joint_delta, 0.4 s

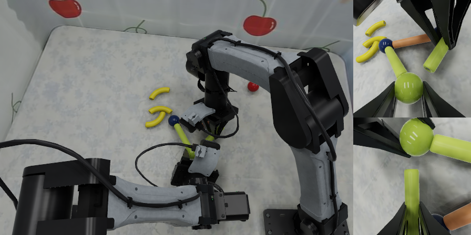R joints 35 130 98 -87 -17 -100, 227 -90 49, -55 -4 -84, 62 65 -44, 16. L joints -86 117 68 -40 -55 -70, 164 -28 49, 82 5 -56, -12 -96 -25, 35. Camera -11 2 696, 40 2 -92, 2 -100 -1

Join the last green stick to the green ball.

R500500501506495498484 L500503503499506502465
